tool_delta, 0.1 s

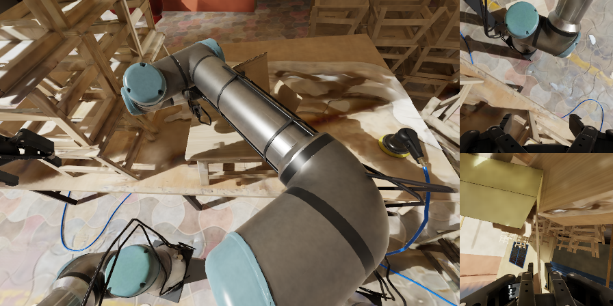R -9 346 497, 88 16 45, -48 23 85, 21. L -472 330 184, -2 100 4, -89 0 -46, 88. Camera 750, -9 84 53, 99 10 0

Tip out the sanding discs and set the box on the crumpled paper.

R494499520500498500486 L500500500
